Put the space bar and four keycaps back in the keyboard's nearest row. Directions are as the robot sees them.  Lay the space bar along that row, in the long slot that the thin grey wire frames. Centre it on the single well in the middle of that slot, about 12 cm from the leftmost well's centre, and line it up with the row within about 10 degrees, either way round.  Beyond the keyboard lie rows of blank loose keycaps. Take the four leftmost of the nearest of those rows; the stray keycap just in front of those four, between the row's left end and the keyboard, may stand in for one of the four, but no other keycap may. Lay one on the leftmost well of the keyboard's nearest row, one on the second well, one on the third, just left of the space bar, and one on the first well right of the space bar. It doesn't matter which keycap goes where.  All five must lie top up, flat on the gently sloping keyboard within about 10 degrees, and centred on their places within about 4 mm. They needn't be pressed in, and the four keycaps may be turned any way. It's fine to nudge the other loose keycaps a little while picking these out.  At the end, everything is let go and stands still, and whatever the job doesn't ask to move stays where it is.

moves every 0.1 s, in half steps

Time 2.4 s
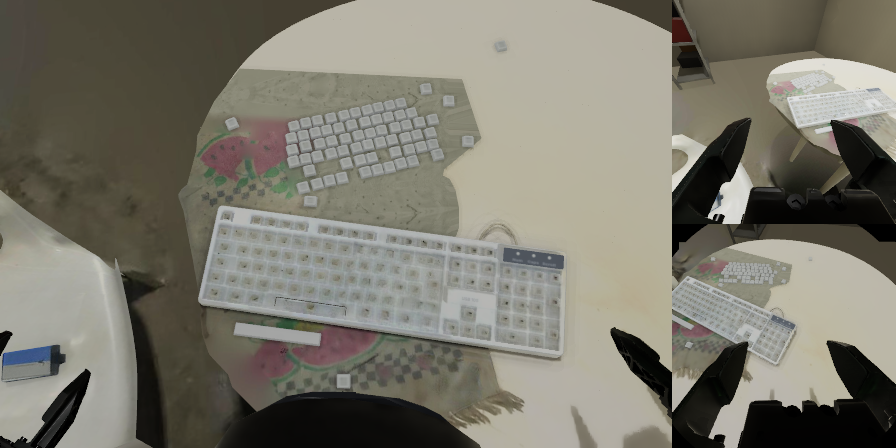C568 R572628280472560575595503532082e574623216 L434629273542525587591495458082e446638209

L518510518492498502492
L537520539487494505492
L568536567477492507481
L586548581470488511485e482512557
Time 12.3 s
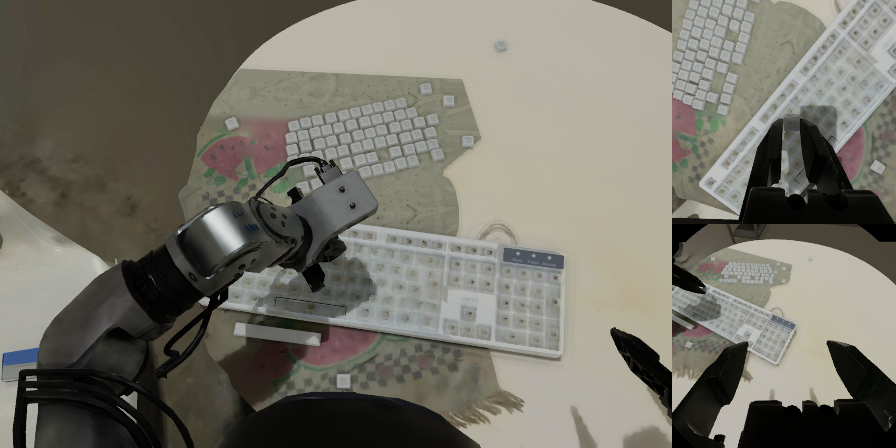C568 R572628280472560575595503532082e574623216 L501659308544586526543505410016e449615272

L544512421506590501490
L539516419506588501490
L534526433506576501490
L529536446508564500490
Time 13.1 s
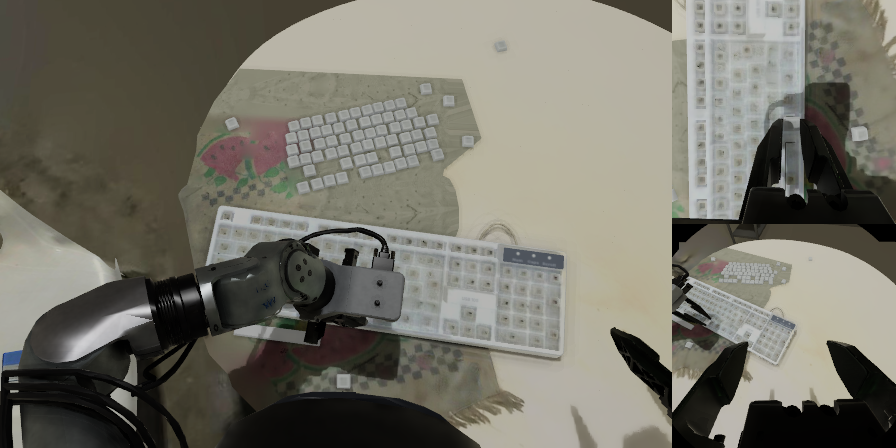C568 R572628280472560575595503532082e574623216 L508668291550586497482507402016e448614271

L505494511
L504494509
L504494509
L503494512
L504494509
L504494509
L502494510
L502494510
L504494509
L504494509
L502494510
L502494510
L504496509
L502494510
L502494510
L502494510
L502494510
L502494510
L502494510
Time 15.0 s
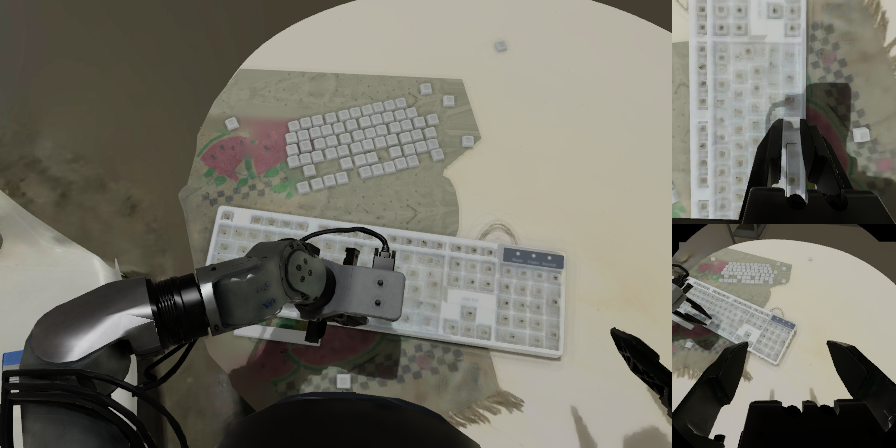C568 R572628280472560575595503532082e574623216 L509668291551586498482508402016e448615271

L502496508
L501498506
L501498504
hold
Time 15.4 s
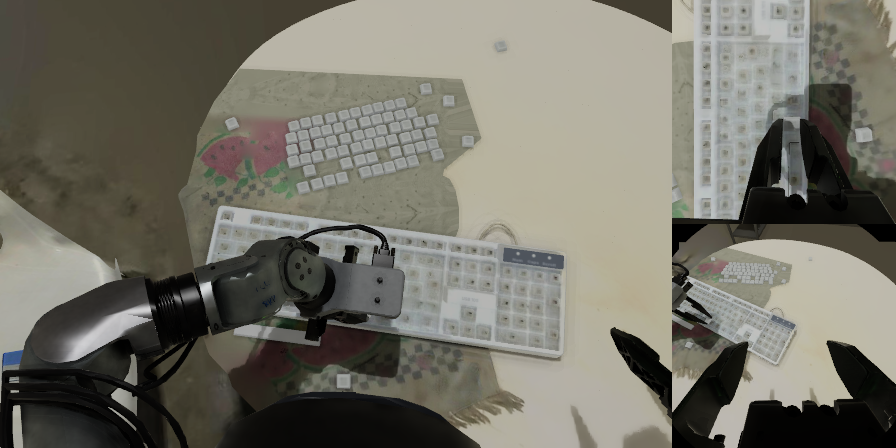C568 R572628280472560575595503532082e574623216 L509668292551586498482508402016e448615271

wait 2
L502500498
L503504493
L501506494
L500508498
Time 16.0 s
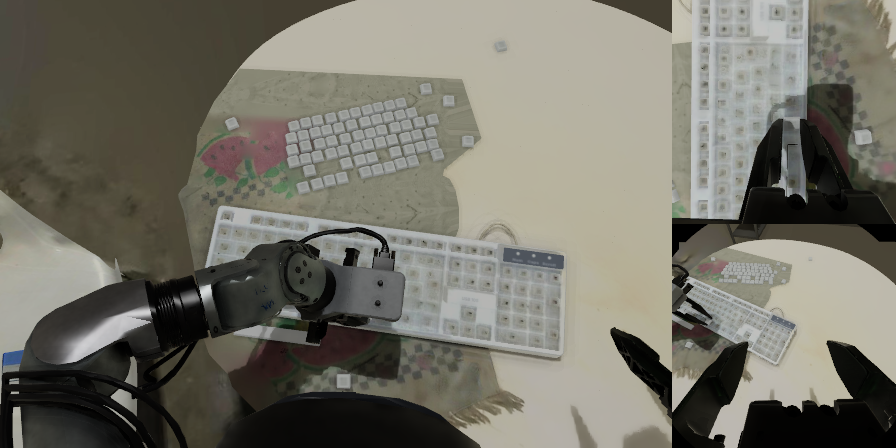C568 R572628280472560575595503532082e574623216 L509669291552586499483509402016e448615271

L500506500
L500506500
L502506498
L502506498
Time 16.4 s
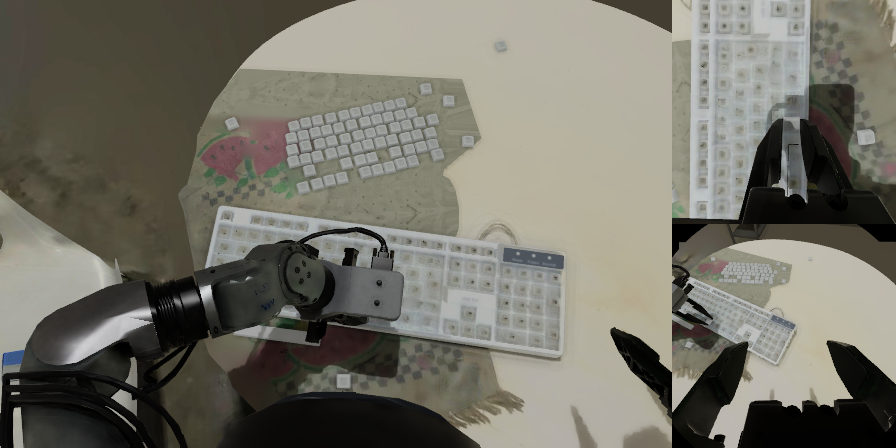C568 R572628280472560575595503532082e574623216 L509669291552585499483509402016e448615271

L502504498
L502504498
L501502496
L501502496
L499502496
L499502496
L499502496
L499502496
L500502498
hold
L500504498
hold
L499502496
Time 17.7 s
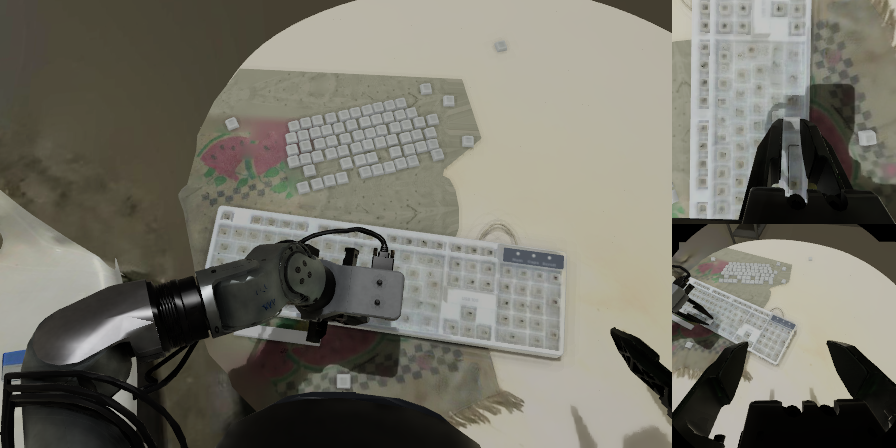C568 R572628280472560575595503532082e574623216 L509669291552586499483509402016e448616271

L499502496
L501502496
L499502496
L499502496
L499502496
L500504498
L500504498
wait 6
L500500498500502500514
L500500498500500500509
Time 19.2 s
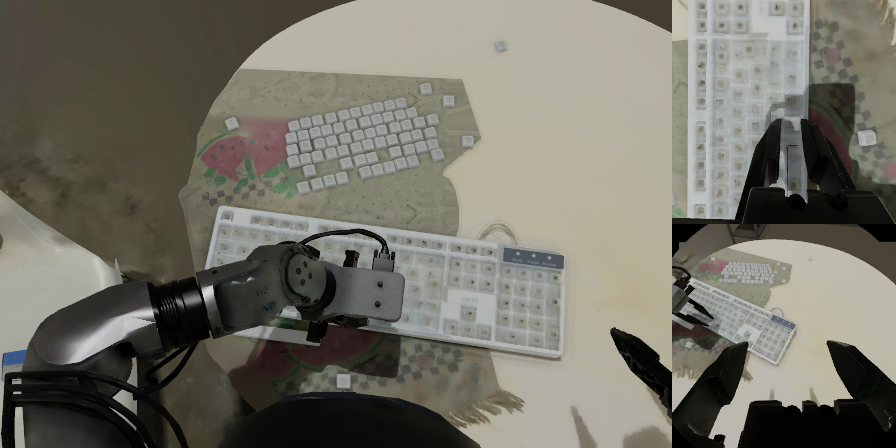C568 R572628280472560575595503532082e574623216 L509670291552586499483509402022e448616271

L500498500
hold
L500494498
L500488498
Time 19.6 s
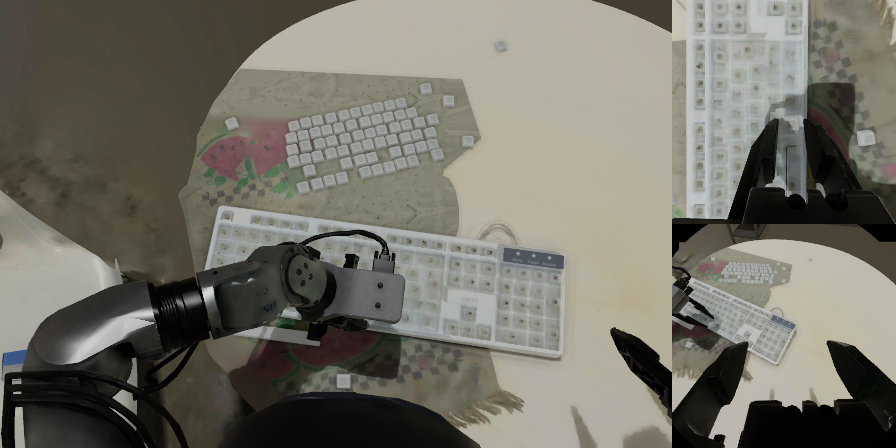C568 R572628280472560575595503532082e574623216 L509670291551586498482509402025e448615271

L500480498
L498472502
L494456518499492496505
L489442533499484494505
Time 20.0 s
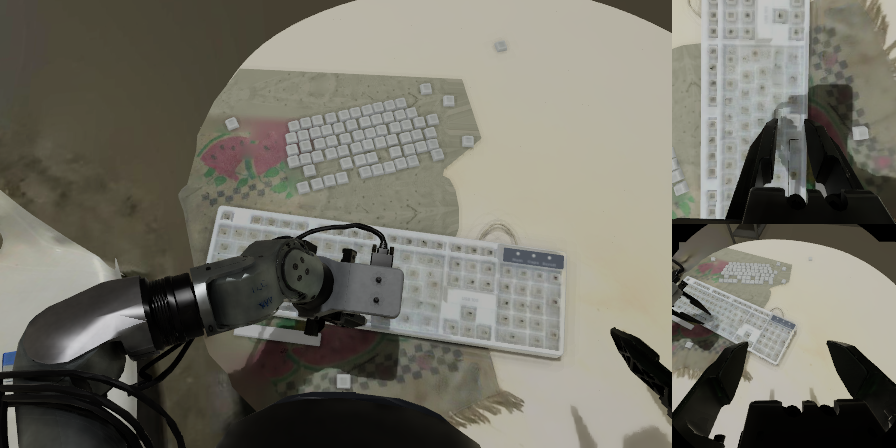C568 R572628280472560575595503532082e574623216 L508665293552586501485510402028e447614271

L470448576499460486500
L455462609498440480500
L444478634498424474500
L441486638498420472500
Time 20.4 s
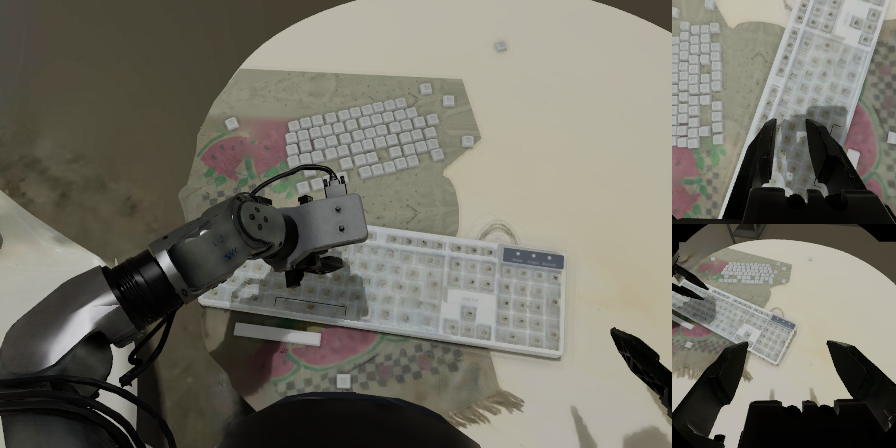C568 R572628280472560575595503532082e574623216 L500661311556581519521508403029e445613270

L438496637497416470500
L440502634499416469500e533532503
L448518608498430474500e540532505
L454528586500444482500
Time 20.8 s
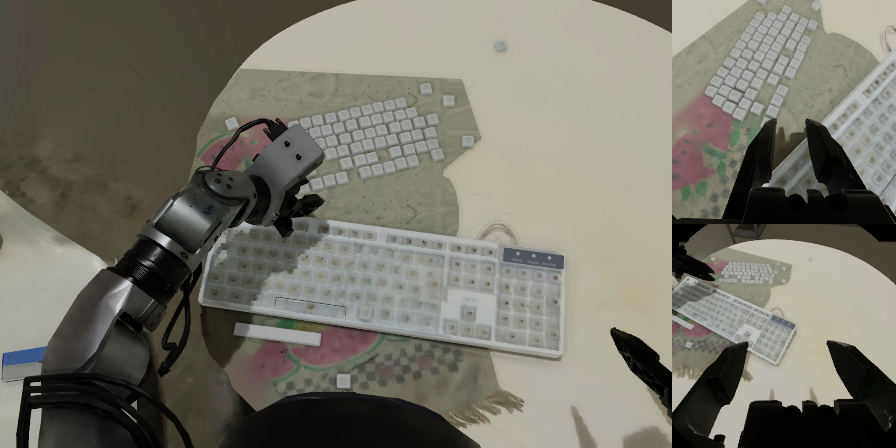C568 R572628280472560575595503532082e574623216 L492664331555572542562499422029e450618271

L465528553503468493500
L479526525503486497500
L490508512
L497500505
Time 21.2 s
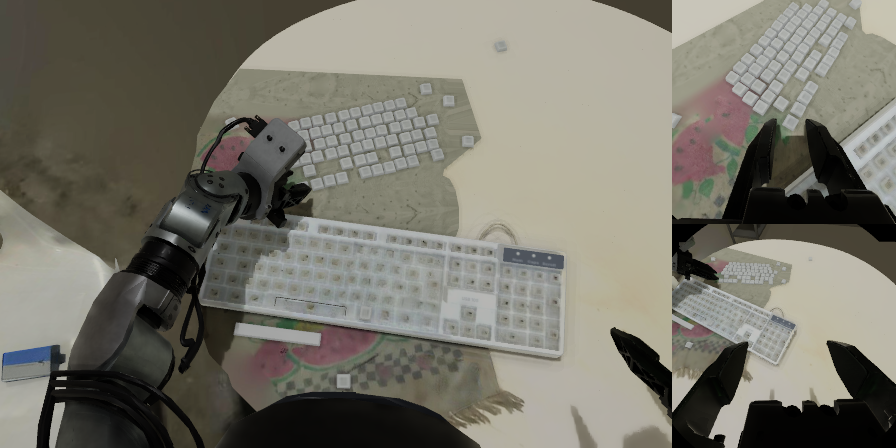C568 R572628280472560575595503532082e574623216 L488668335551571549570498429029e454620271

hold
L502496502
L502496502
L502496502
L502496502
L502496502
L502496502
L500496502
L500496502
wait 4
L502504502
L505512503
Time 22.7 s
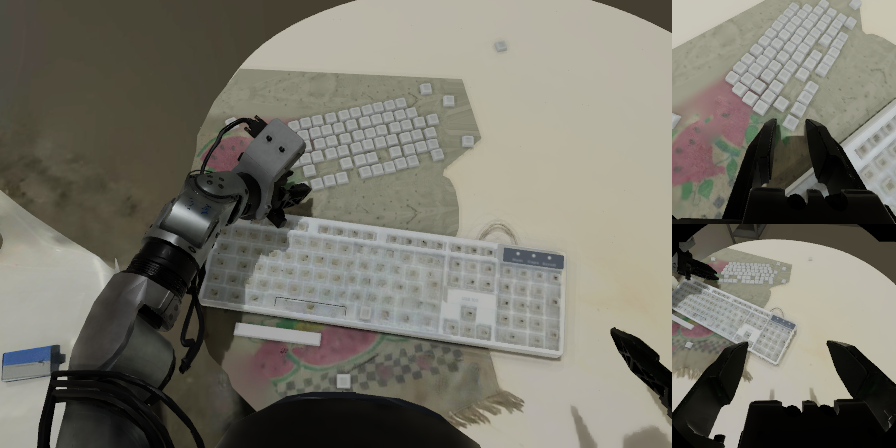C568 R572628280472560575595503532082e574623216 L488669335552570549570498429029e454620271

L505516503
L502518502
L500514502
L500512502
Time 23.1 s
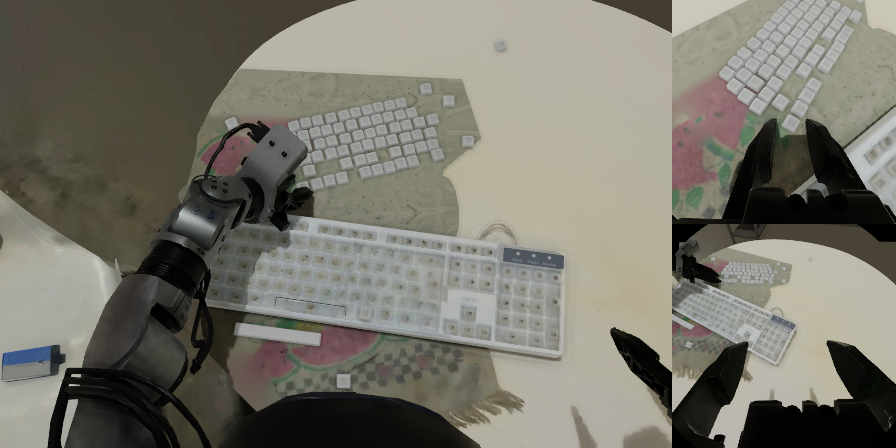C568 R572628280472560575595503532082e574623216 L489672336552570549570498429029e456621271

L500508500
hold
L502500500500500502479
L502500500500500502479
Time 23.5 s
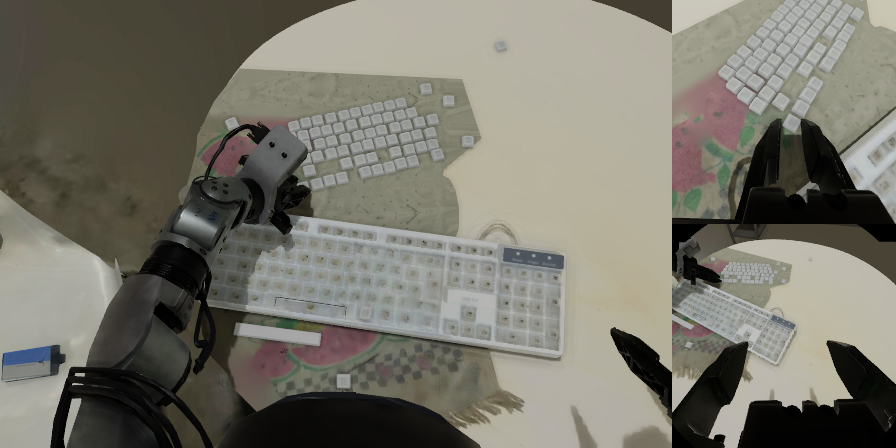C568 R572628280472560575595503532082e574623216 L489672336552570550570498429014e457621271

L502502500498500502490
L500504498
L500504498
L499504496
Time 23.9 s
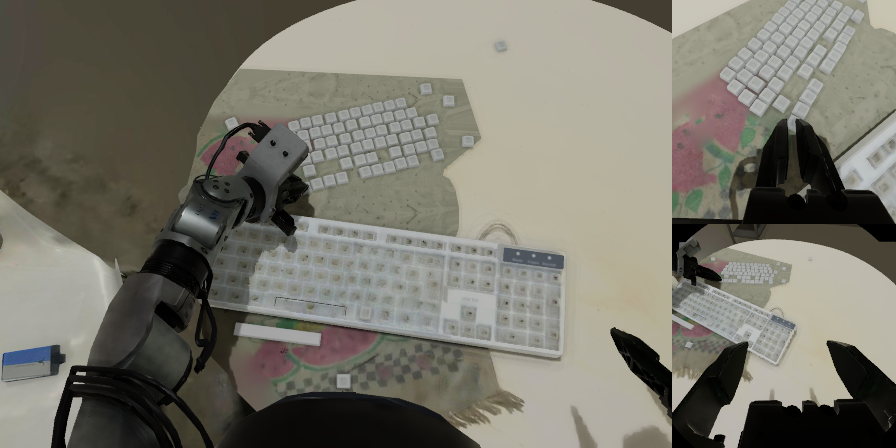C568 R572628280472560575595503532082e574623216 L489672336551570550571499429008e457621272

L499504496
L501504496
L500504498
L498504498
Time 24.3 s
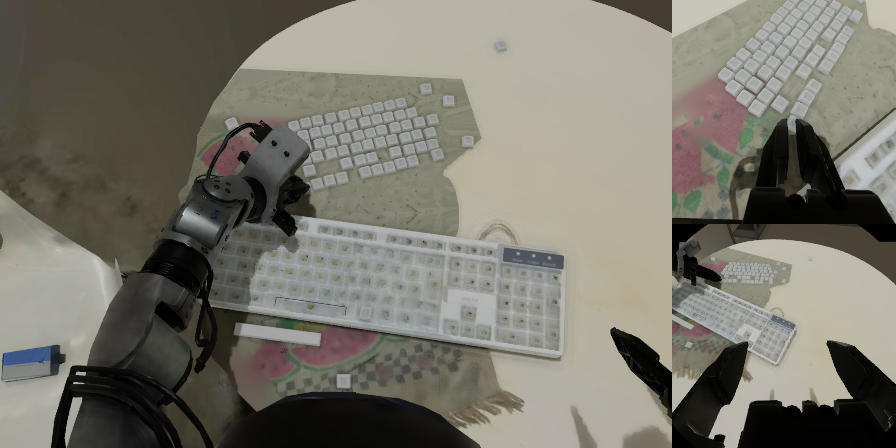C568 R572628280472560575595503532082e574623216 L489672336551570550571498429008e457621272

L498504498
L500504498
L500504498
L500504498
L500504498
L500504498
L500504498
L500504498
L500504498
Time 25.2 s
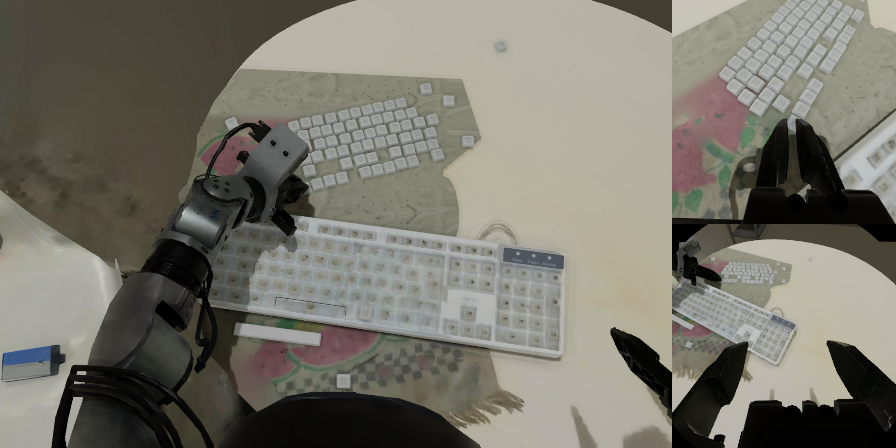C568 R572628280472560575595503532082e574623216 L489672336551570550571498429008e457621272

L499504496
L499504496
L501504496
L497504497
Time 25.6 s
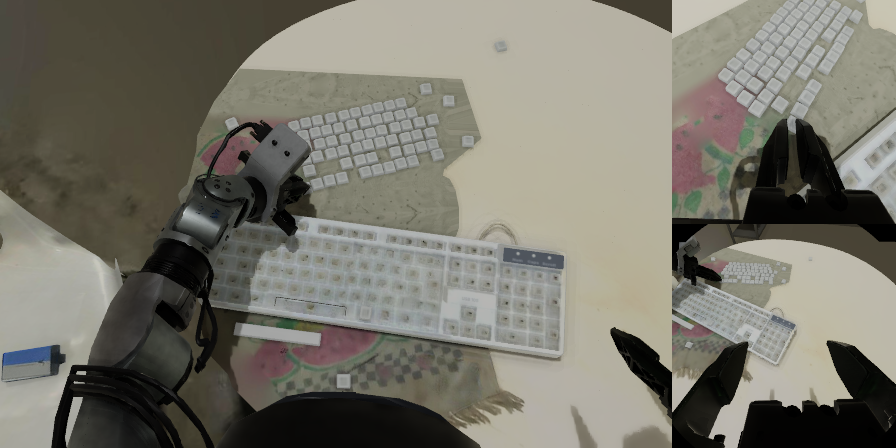C568 R572628280472560575595503532082e574623216 L489672336551570549570499429008e457621272

L497504497
L497506497
L497506497
L495506497
L498506498
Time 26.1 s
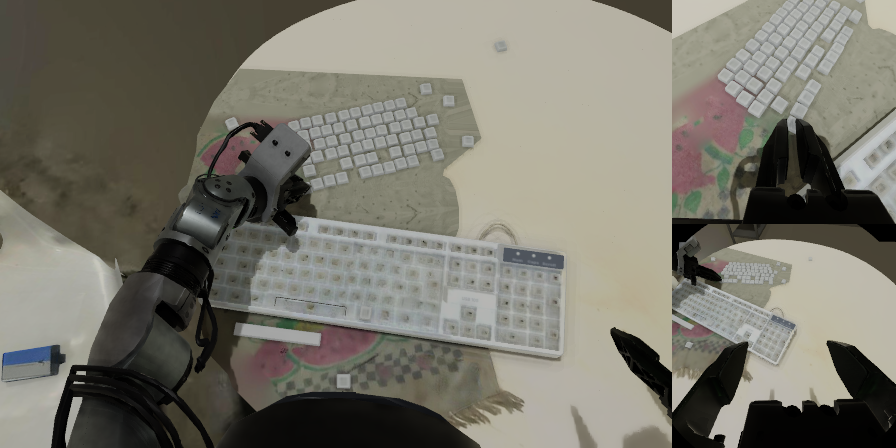C568 R572628280472560575595503532082e574623216 L489672336551570549570499429008e457621272

L498506498
L498504498
L497504497
L497504497
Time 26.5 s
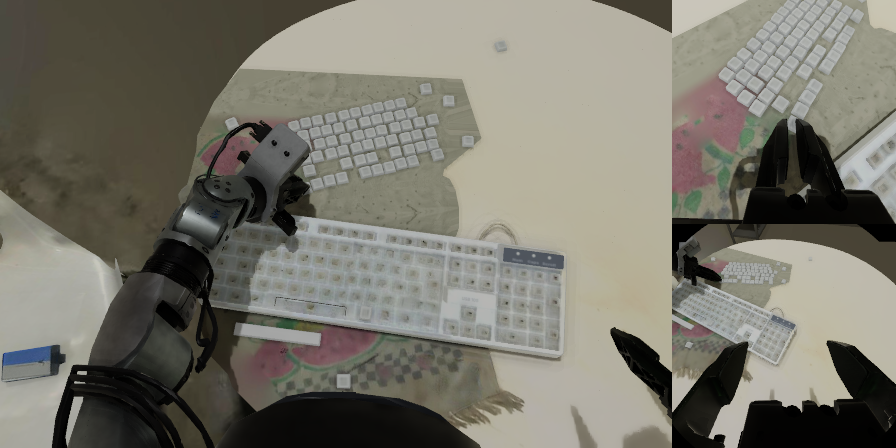C568 R572628280472560575595503532082e574623216 L489672336551570550570499429008e457621272

L499502496497500503521
L501502494493500506521
L501502494492502508510
L503498495492502510500
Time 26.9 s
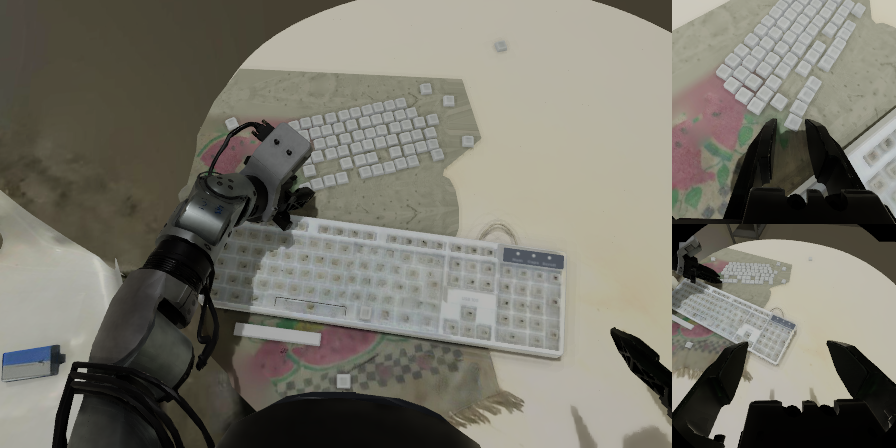C568 R572628280472560575595503532082e574623216 L489672336549573547570498429028e458620272

L503502497494502508500
L501508496
L500512498
L500510500
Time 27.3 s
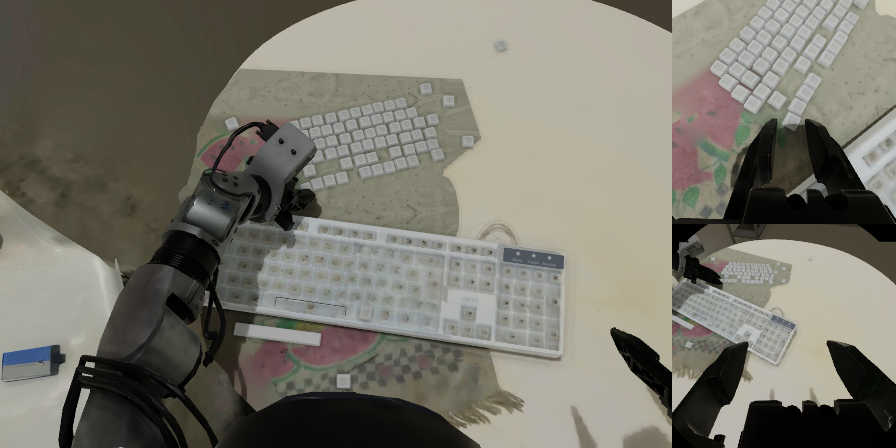C568 R572628280472560575595503532082e574623216 L489673335548575545570498429028e460619273

L500510500
L500508502
L500508500
L497510497
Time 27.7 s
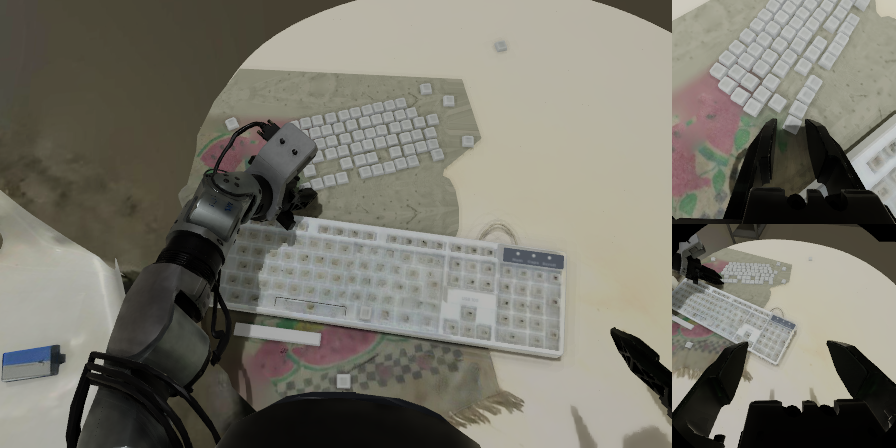C568 R572628280472560575595503532082e574623216 L490673336549574546570498429028e462619273

L497508495498500502480
L497508495498500502480
L499508494498500502490
L497508495498500502491
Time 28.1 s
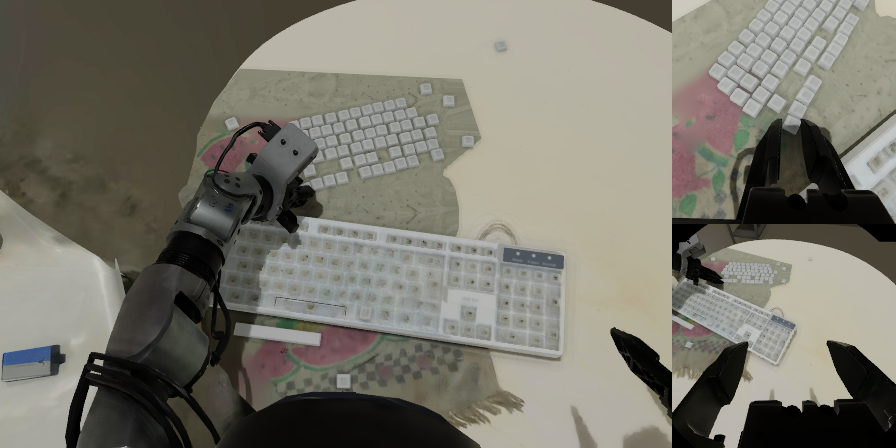C568 R572628280472560575595503532082e574623216 L490673336548574546570499428018e461619273

L497508495498500500491
L497508495498500500491
L495508495
L495508495
L495508495
L495508495
L495508495
L495508495
L495508495
L495508495
L495508495
L497508495
L497508495
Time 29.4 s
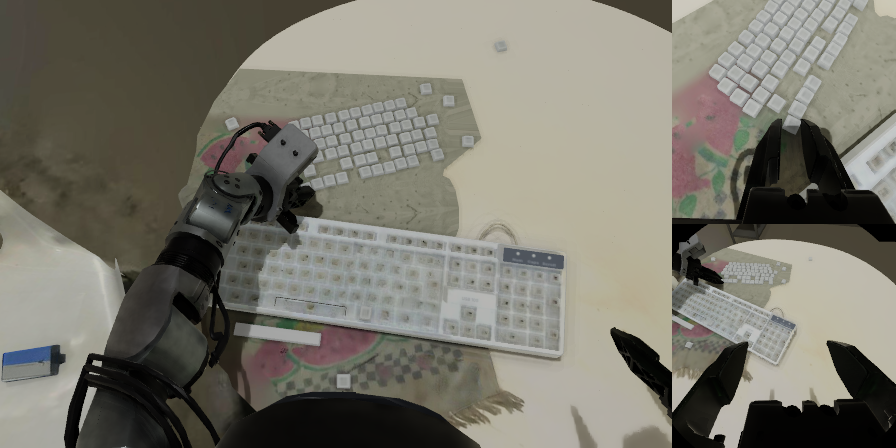C568 R572628280472560575595503532082e574623216 L490673336549574546569499428018e461620273

L497508495
L497508495
L495508495
L495508495
L497508495
L495508497
L497508497
L495508495
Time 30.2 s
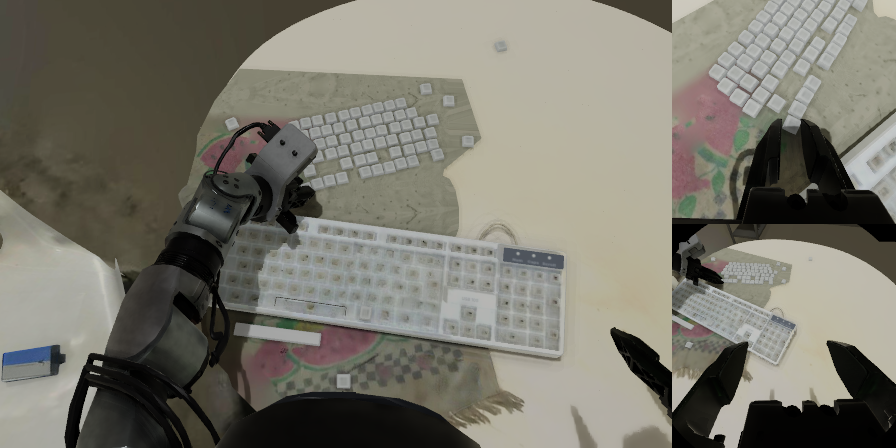C568 R572628280472560575595503532082e574623216 L490673336549574546569499428018e461620273

L497508495
L497508495
L497508495
L497508495
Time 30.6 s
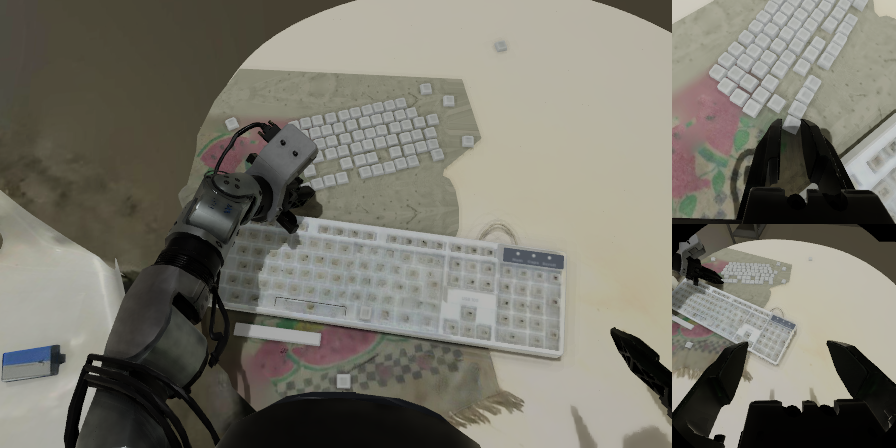C568 R572628280472560575595503532082e574623216 L490673336549574546569499428018e461620273

L497502495
L497496495
L497482497
L500470498
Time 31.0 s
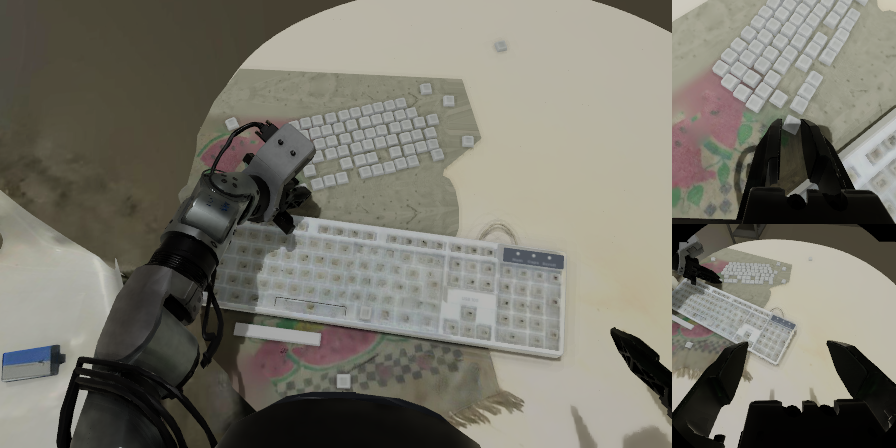C568 R572628280472560575595503532082e574623216 L489672335547576545570500428018e458619273

L500446492
L498430484500504498490
L487434443503522497490
L479448404507540494490
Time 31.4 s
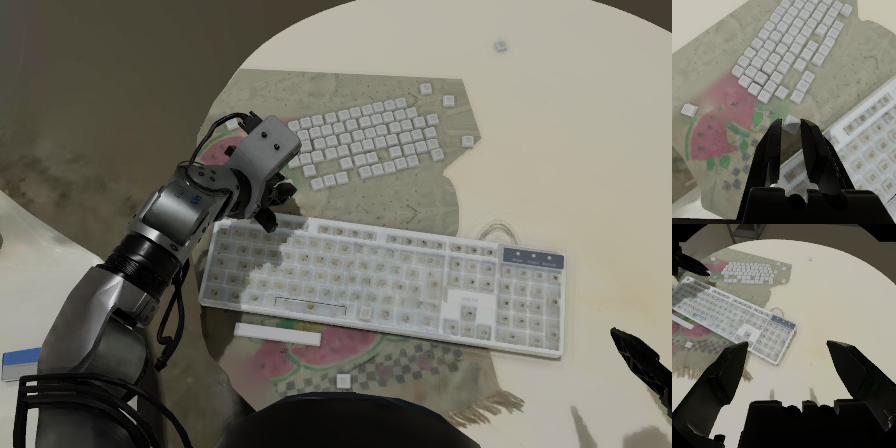C568 R572628280472560575595503532082e574623216 L483664329547577543566502425018e446617269

L475464381511552493490
L488472376512558491490
L488488382514554491490
L482502385514550491490e442492417
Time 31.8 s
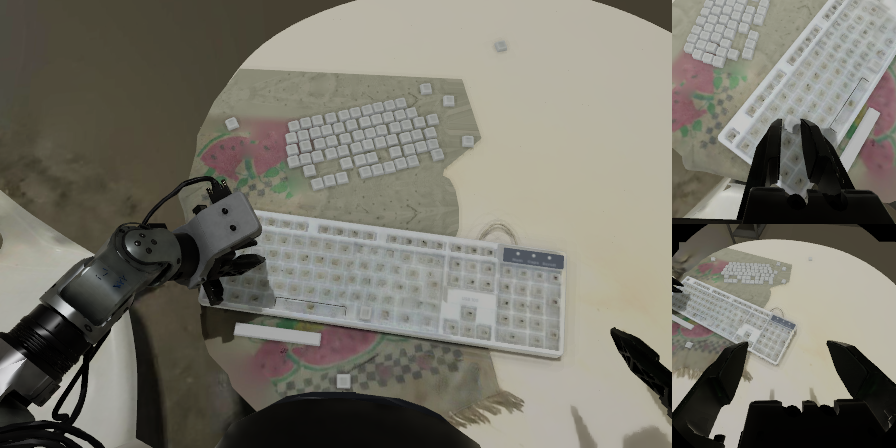C568 R572628280472560575595503532082e574623216 L476664306560575528540502408018e429615255

L490516420514538491490e468506438
L495518460517526492490
L499514494513514495490
L496518501508504498490
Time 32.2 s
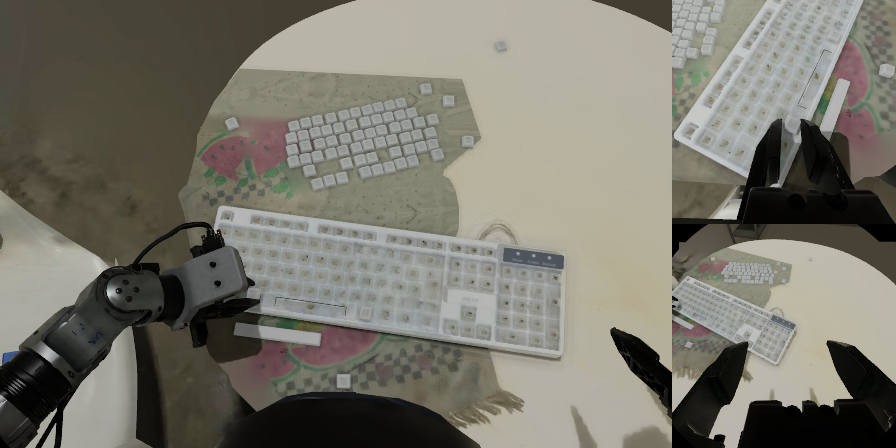C568 R572628280472560575595503532082e574623216 L475668297567571523526506404018e426616248

L498512502
L496506501
L496500501
hold
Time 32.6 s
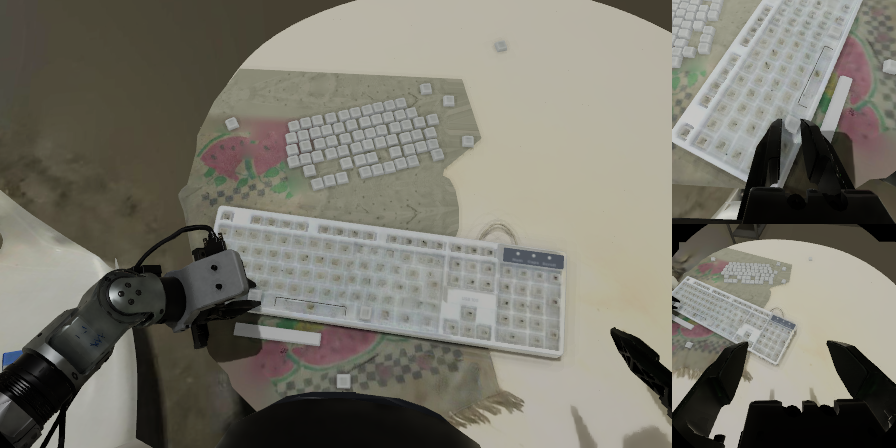C568 R572628280472560575595503532082e574623216 L475669297567570523526507404018e426617248

hold
hold
hold
hold
L499496504
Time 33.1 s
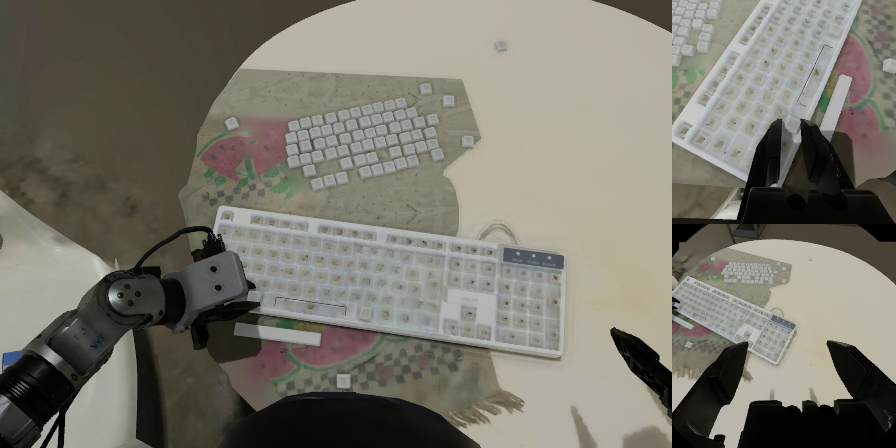C568 R572628280472560575595503532082e574623216 L475670297567570523526507404018e426617247

hold
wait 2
L500502498
L499504496500502500490
L499506496
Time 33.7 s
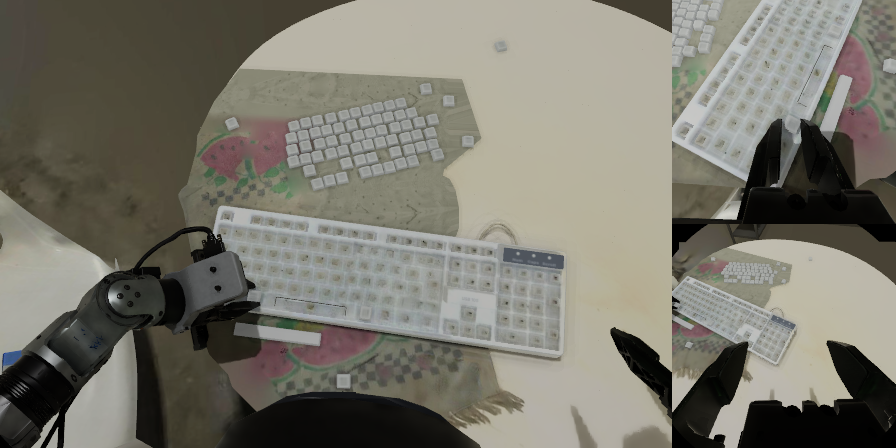C568 R572628280472560575595503532082e574623216 L475669297567570524526508404018e426617247

L499506496
L501508496
L503508495
L502506498
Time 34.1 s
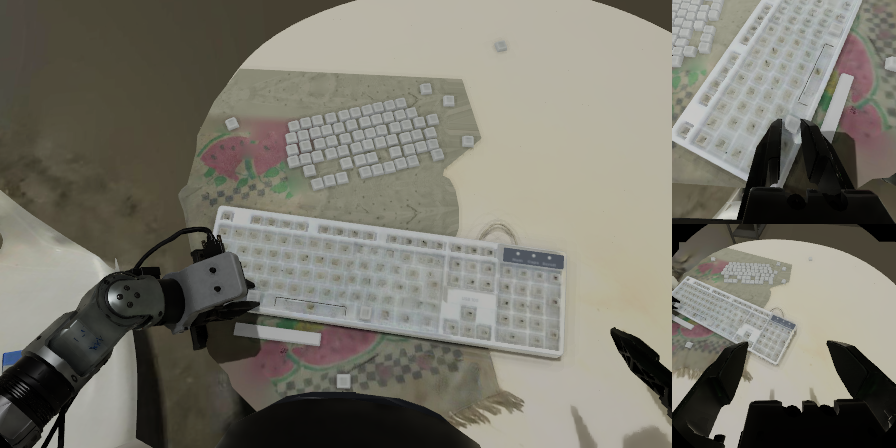C568 R572628280472560575595503532082e574623216 L475670297567570524526508404018e426618247

L501506496
L501504496
L503504495
L503504495
L503504495
L503504495
L503504495
L501504496
L501504496
L502504498
L502504498
L502504498
L501504496
L501504496
L502504498
L501504496
L501504496
L500504498
L499504496
L500504498
L500504498
L500504498
L502504498
L500504498
L501502496
L501502494497500503490
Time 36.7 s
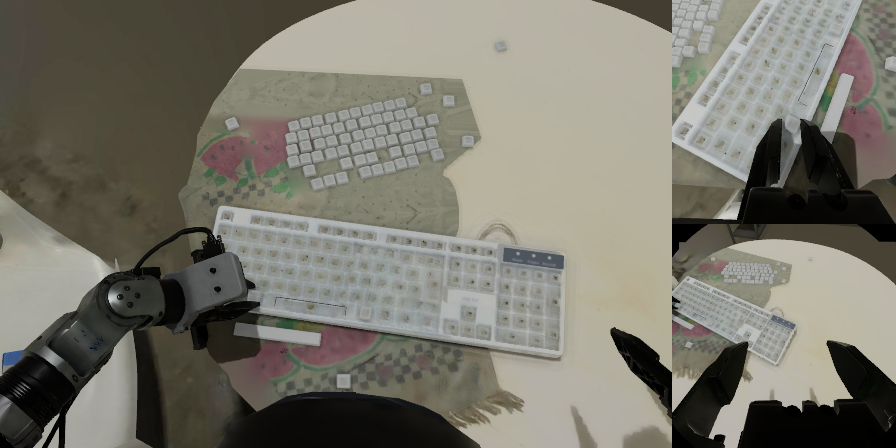C568 R572628280472560575595503532082e574623216 L475670297567570524526508404018e426618247

L501504494
L499506494
L499506496
L500506498
L498506498
L497506497
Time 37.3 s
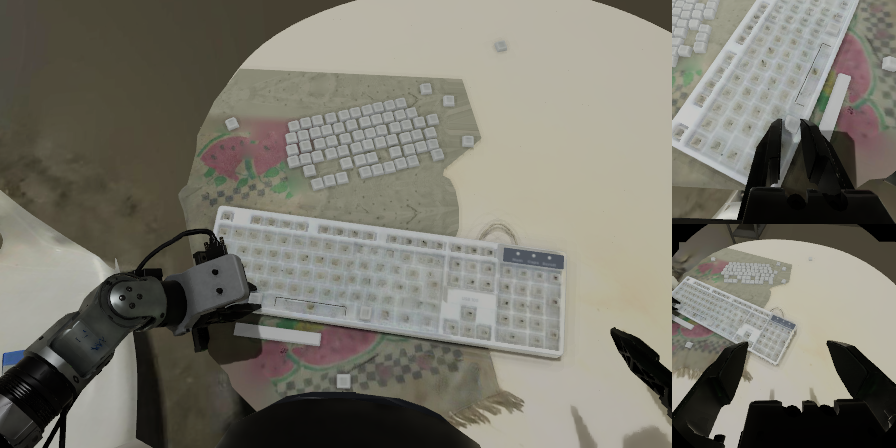C568 R572628280472560575595503532082e574623216 L475670296567570523525507404018e426618247

L497506497
L498506498
L498506498
L497506497
L497506497
L498504498
L498506498
L497506497
L498506498
L498506498
L497506497
L497506497
L498504498
L498506498
L498506498
L497506497
L497506497
L498504498
L498506498
L497506497
L498506498
L498504498
L497506497
L498504498498498502514
L498504498498498502509
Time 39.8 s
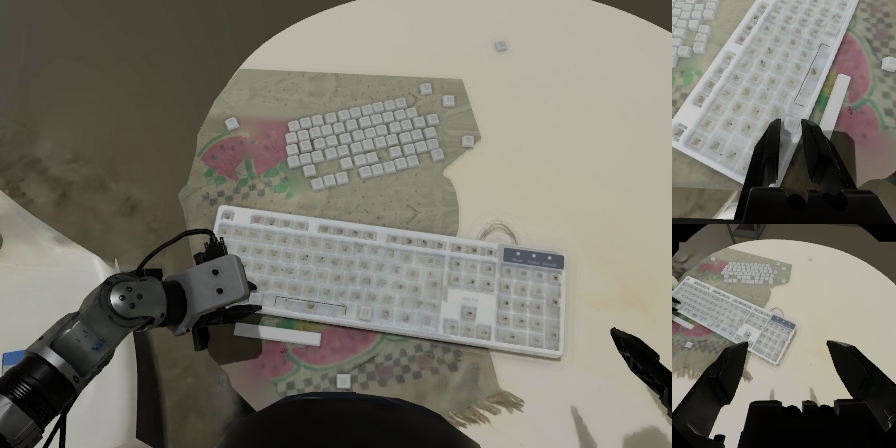C568 R572628280472560575595503532082e574623216 L475670296567571523525507403023e426618247

L497504497
hold
L500496498
L498492498
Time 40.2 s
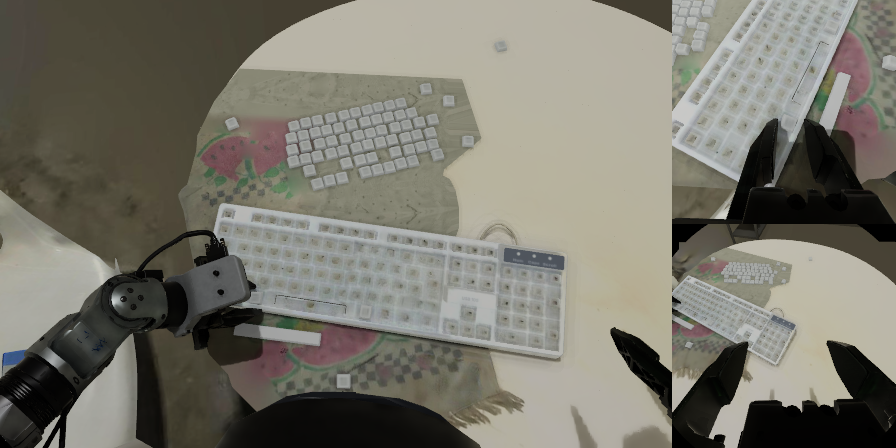C568 R572628280472560575595503532082e574623216 L475670296566571523525507404026e426617247

L498484498
L498478498
L505460513500490498500
L512446526497482497500
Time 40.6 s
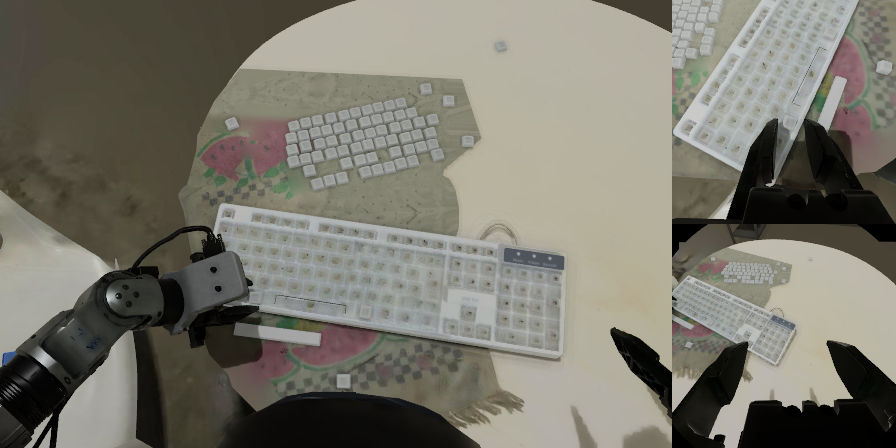C568 R572628280472560575595503532082e574623216 L475666297565572525527508404026e426616248

L530450559495456497500
L541464583491434498500
L544484588487422499500
L535496584484420500500
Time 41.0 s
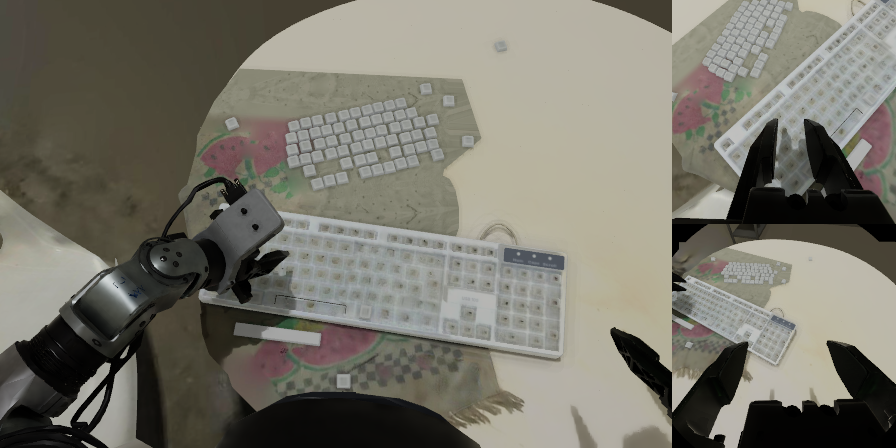C568 R572628280472560575595503532082e574623216 L484660312554571546561505421026e434620256

L527506582484418502500
L525510583486418501500e618550551
L524516579486418503500e629538545
L520516582488418503500
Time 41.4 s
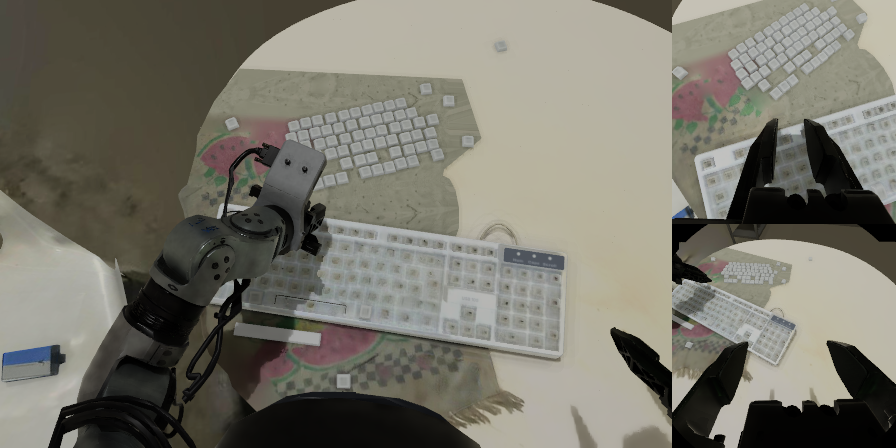C568 R572628280472560575595503532082e574623216 L493662326529575559591498459026e454628265

L501528569492432508500
L504538552495448505500
L496534530499472504500
L500522516503488503500
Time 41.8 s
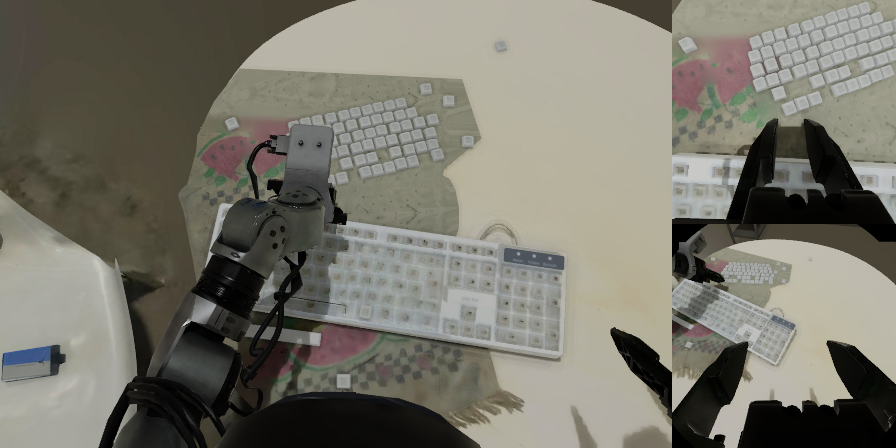C568 R572628280472560575595503532082e574623216 L493669333509579560599499487026e467627269

L502504510
L510498506
L511492504504504501500
L513492503504504501500
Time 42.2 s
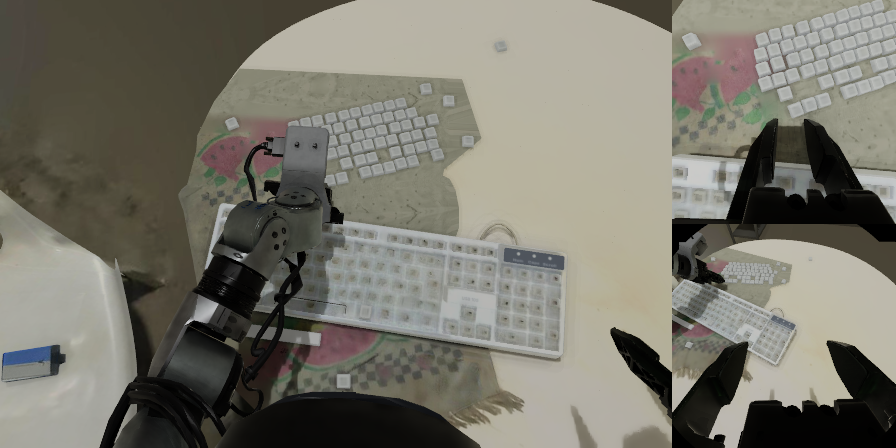C568 R572628280472560575595503532082e574623216 L492670334507579561599499489026e467627269

L513490503504506501500
L513490503504506501500
L513490501504506501500
L511490504
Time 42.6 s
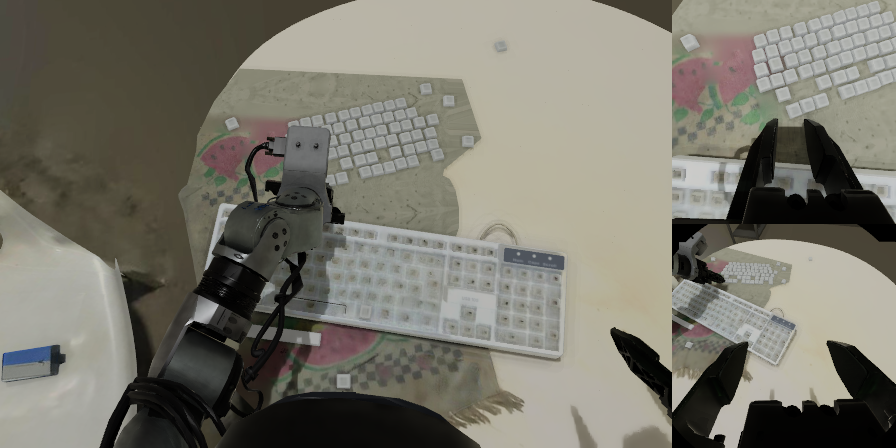C568 R572628280472560575595503532082e574623216 L492670334508579561599499488026e467627269

L511490504
L509492502
L509490504
L509490504
L509492504
L509490504
L509490504
L509490504
L509490504
L509490504
L509490504
L509490504
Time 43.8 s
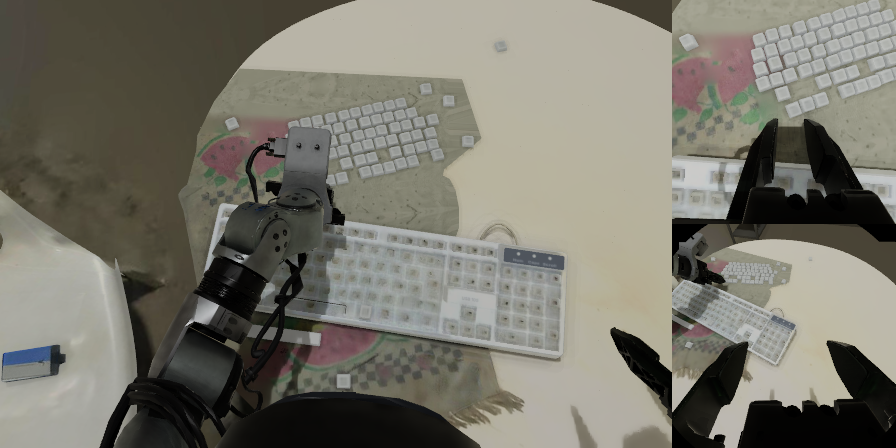C568 R572628280472560575595503532082e574623216 L492670334508579561599500488026e467627269

L509490504
L507490505
L505494503
L504496501
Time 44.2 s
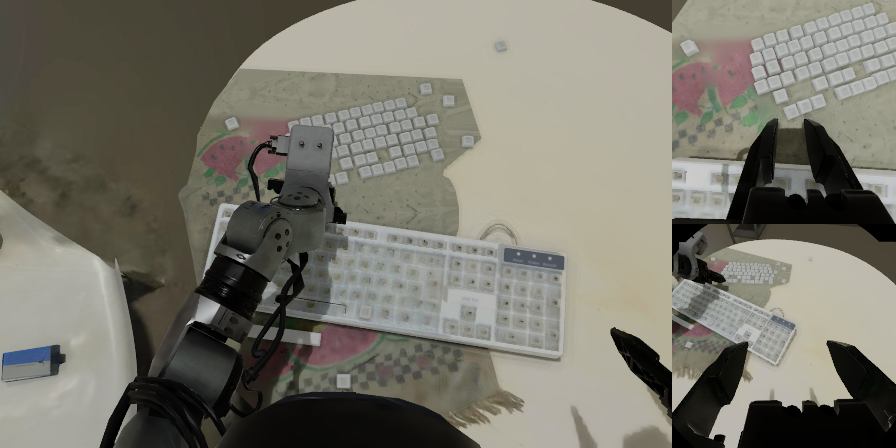C568 R572628280472560575595503532082e574623216 L493669334508578562599500487026e467627269

L502496502
L502496502
L503506505504500499500
L505516511508500498500
L504520509
L500522502
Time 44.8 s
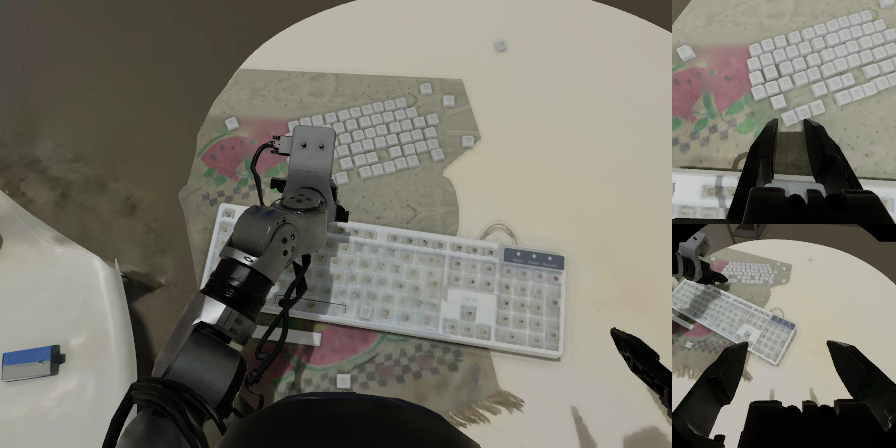C568 R572628280472560575595503532082e574623216 L494671336509575565599500486026e468627269

L500518498
L500516500
L500514502
L501508506
